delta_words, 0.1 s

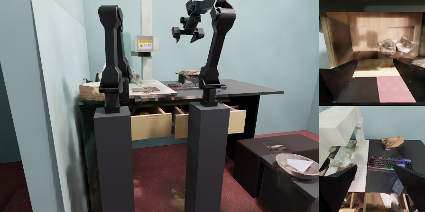R 150 -65 1218, -19 62 76, 97 0 24, 86. L -187 312 973, -5 98 19, 97 0 23, 86. Camera 237, 0 27 96, 100 0 0

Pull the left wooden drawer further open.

R right 0 L right 1 down 11 near 2 tipnear 1
